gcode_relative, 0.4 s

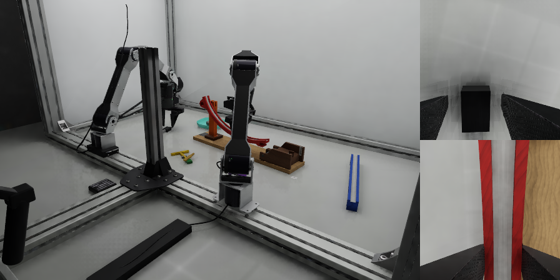R 373 -42 77, -1 19 -98, 100 -5 -2, 28. L 393 367 26, 0 1 -100, 28 -96 -1, 49. Camera -594 -693 500, 72 59 -36, 63 -78 0

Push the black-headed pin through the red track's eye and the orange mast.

T1 G91 G1 X0.0 Y0.0 Z0.0 A0.0 B0.0 C0.0 S0.0
T2 G91 G1 X0.2 Y0.4 Z-6.9 A0.0 B0.0 C0.0 S47.9
